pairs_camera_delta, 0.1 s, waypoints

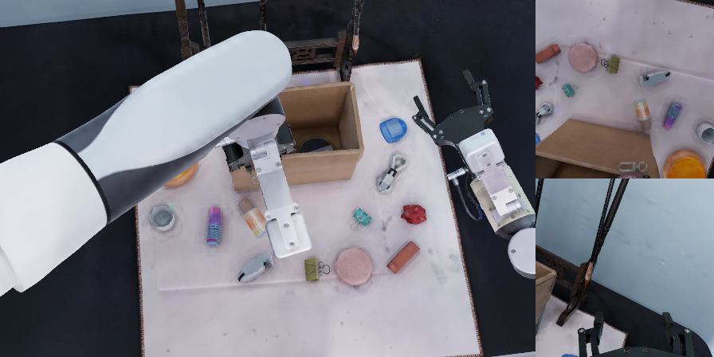R 254 -121 954, -35 -87 35, 86 -45 -24, 69. L -8 -28 888, 6 24 97, -95 31 -2, 34. Camera 999, 0 -35 -94

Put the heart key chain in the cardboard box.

L: position x=+32 y=-45 z=+15 rotation rx=+0.2 ry=+1.2 rz=+1.5 grip=-34
